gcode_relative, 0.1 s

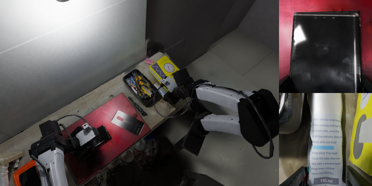R 216 -409 16, 44 -9 -89, -22 -98 -1, 50. L 414 -1 47, -18 -48 -86, -92 39 -2, 79. Camera 152 3 759, 25 -41 -88, -86 -52 0

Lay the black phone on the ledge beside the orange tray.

T1 G91 G1 X-0.4 Y-0.1 Z2.2 A-0.1 B-0.1 C0.1 S36.1
T2 G91 G1 X0.1 Y-0.3 Z0.7 A0.0 B0.0 C0.0 S59.6
